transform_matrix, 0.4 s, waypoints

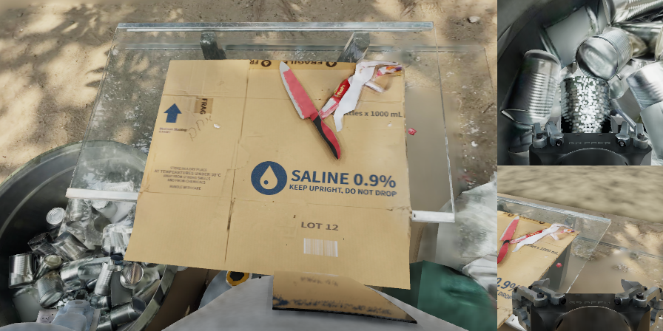R 295 -463 219, 75 28 -60, 35 -94 1, 103. L -39 731 -398, 0 56 -83, 100 0 0, 69. Camera 114 38 635, 37 11 -92, 8 -99 -8
right matrix: 0.559 0.352 0.751 0.295 0.216 -0.936 0.277 -0.463 0.800 0.007 -0.600 0.219; gripper: 0.103
left matrix: 0.002 1.000 0.004 -0.039 0.829 -0.003 0.560 0.731 0.560 0.002 -0.829 -0.398; gripper: 0.069

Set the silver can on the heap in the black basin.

left matrix: 0.001 1.000 0.003 -0.040 0.830 -0.003 0.558 0.728 0.558 0.002 -0.830 -0.407; gripper: 0.090
